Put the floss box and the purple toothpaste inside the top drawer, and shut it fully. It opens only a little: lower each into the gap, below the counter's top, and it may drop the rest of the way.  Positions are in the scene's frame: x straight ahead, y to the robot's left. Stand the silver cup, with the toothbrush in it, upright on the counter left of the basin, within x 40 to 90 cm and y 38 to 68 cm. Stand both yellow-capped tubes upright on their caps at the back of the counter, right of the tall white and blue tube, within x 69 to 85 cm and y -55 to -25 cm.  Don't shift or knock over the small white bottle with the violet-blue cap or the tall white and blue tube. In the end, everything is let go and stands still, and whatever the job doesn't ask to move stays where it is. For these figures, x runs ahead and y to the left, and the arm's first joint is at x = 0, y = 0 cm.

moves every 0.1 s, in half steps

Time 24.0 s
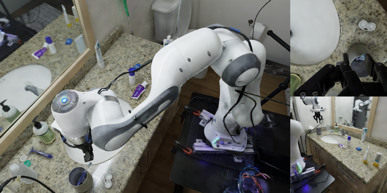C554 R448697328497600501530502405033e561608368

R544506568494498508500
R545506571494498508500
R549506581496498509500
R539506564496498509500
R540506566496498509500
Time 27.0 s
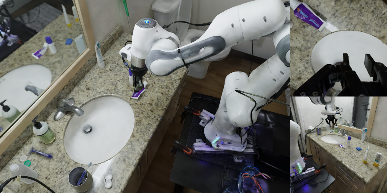C554 R490698406486599496519499402033e611599380

R536500580503498512500
R527500567504498511500
R530500570504498511500
R532500576504496511500
R536500586504498511500
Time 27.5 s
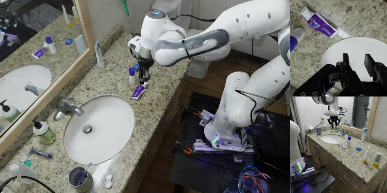C554 R496698418483598494517497401033e615599380

R529500572507498510500
R530500575507498510500
R531500577507496508500
R537502589507498510500
R529500572507498508500
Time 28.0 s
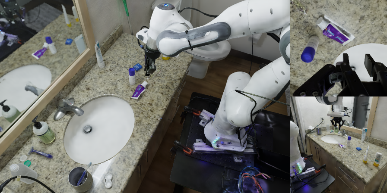C554 R503698432480598494515497401033e617600381

R532500576507498508500
R532498580507498508500
R536498591507498508500
R527496578507498508500
R527494582507498508500
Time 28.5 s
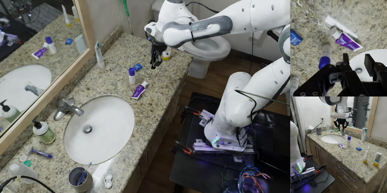C554 R510699444478597493513496401033e619600382

R527494587508498506500
R533494598508498506500
R524496583508498506500
R526498588509498504500
R526500593507498503500
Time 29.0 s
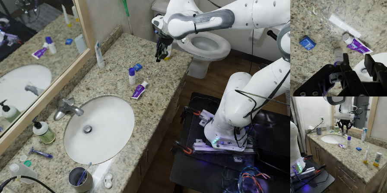C554 R517698456474596494512497401033e620600383

R530500603507498503500
R522500587507498503500
R524500588505500502500
R525498590505500502500
R529498601
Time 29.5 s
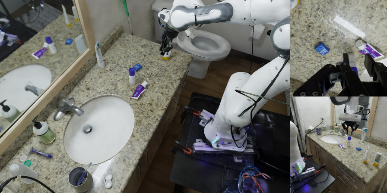C554 R524698469472596496510498401033e617600385

R523498585505498502500
R527500587504498502500
R528500589504498502500
R535498599504500502500
R526498584
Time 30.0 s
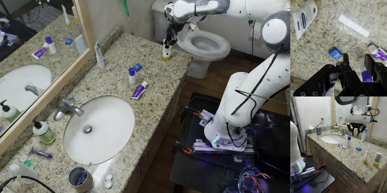C554 R530698483469595496508498400033e612600389

R525498586504498502500
R525498590
R532498600504498502500
R523498585
R522500582
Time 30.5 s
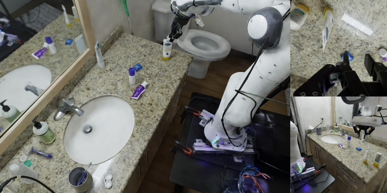C554 R537698495467594496506498400033e605599393

R517500575505498498500
R516500573
R515502568
R511502558505496498500
R510506551
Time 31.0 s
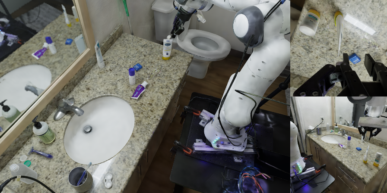C554 R540698504466594496505498400033e597600397

R508510545
R509508539505498498500
R507512534
R507514529
R506518527
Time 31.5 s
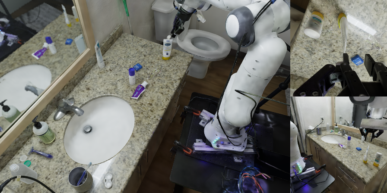C554 R541700506466594496505498400033e592601398

R507520527
R508516526
R506510525
R505506524
R505502524
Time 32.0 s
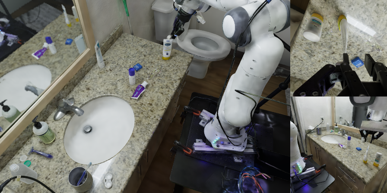C554 R541702506466594496505497400033e590601399

R505500524506498501500
R505500524506498501500
R504502521
R502502516
R498504510
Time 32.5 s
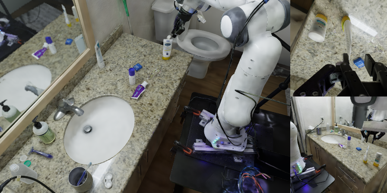C554 R542702509466594497506499400033e589601400

R496502505
R497500503
hold
hold
hold
